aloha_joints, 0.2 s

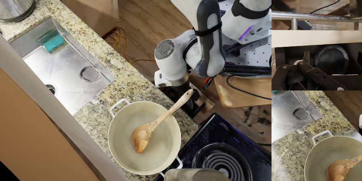R joints 0 49 22 -145 -2 171 -17, 236 218 99, -40 16 -90, -54 76 37, 82. Camera 514 489 911, -6 -37 -93, -99 15 0
[0.003, 0.852, 0.388, -2.524, -0.039, 2.988, -0.290, 1.00]

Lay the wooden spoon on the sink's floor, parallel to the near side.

[-0.076, 0.716, 0.467, -2.594, -0.021, 2.914, -0.277, 0.62]
